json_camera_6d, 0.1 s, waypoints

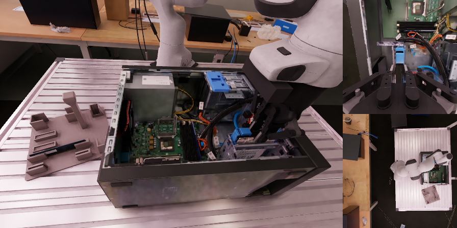R 198 40 364, -8 69 72, -10 -72 68, 21. Camera 445, 9 -68 -72
{"arm": {"position": [0.198, 0.040, 0.364], "rotation": [-0.991, 0.017, -0.131, -0.102, -0.725, 0.682], "gripper": 0.021}}

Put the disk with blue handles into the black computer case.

{"arm": {"position": [0.197, 0.048, 0.370], "rotation": [-0.992, 0.017, -0.127, -0.099, -0.731, 0.675], "gripper": 0.000}}
